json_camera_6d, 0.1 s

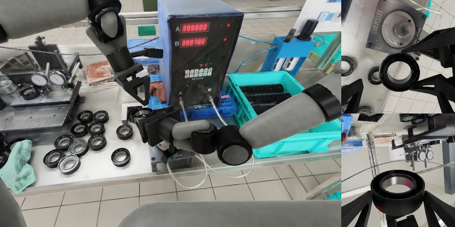R -70 11 487, -65 -29 71, -76 36 -55, 63. L -89 -48 477, 32 78 54, 48 36 -80, 88. Base. Camera 564, 0 -70 -71
{"right": {"position": [-0.070, 0.011, 0.487], "rotation": [0.099, 0.888, 0.449, -0.755, 0.361, -0.547], "gripper": 0.063}, "left": {"position": [-0.089, -0.048, 0.477], "rotation": [0.816, -0.514, 0.263, 0.484, 0.359, -0.798], "gripper": 0.088}, "base": [0.000, 0.000, 0.000]}

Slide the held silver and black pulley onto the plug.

{"right": {"position": [-0.070, 0.011, 0.487], "rotation": [0.098, 0.888, 0.450, -0.755, 0.361, -0.547], "gripper": 0.053}, "left": {"position": [-0.092, -0.049, 0.479], "rotation": [0.811, -0.521, 0.265, 0.494, 0.367, -0.789], "gripper": 0.089}, "base": [0.000, 0.000, 0.000]}
